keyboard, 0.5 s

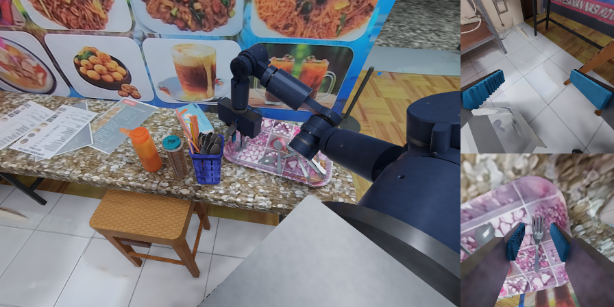R 27 619 584, -1 100 1, -75 -1 66, 36. L -652 840 11, -51 66 55, 75 3 66, 91. Base. Head -42 50. Camera 682, 0 76 65, 100 1 0

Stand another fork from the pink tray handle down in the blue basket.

R> a1 f4 s1 e1
